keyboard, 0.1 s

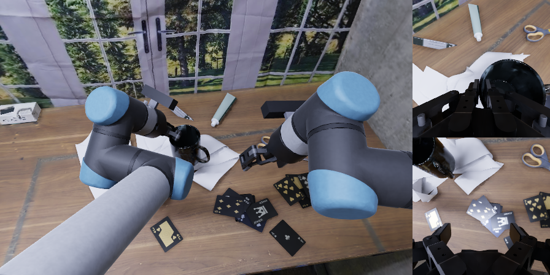R 133 516 333, -24 95 21, 96 19 22, 85. L -96 580 491, 34 82 46, 81 0 -59, 9. Camera 775, 0 78 63, 100 0 0

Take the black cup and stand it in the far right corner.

R> a14 f5 w9 i4 q6 L> x9
